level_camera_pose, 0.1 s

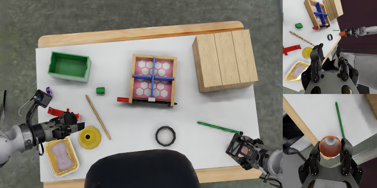R 329 1259 25, -43 87 25, 50 0 87, 61. L -195 1129 101, 83 47 29, 55 -77 -33, 40. Camera 1345, 0 99 17, 100 0 0
R582815256457587525550500587061 L451782275583547529555423467040

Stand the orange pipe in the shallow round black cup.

R580809257456586525549500587045 L447783281581552527559429462045
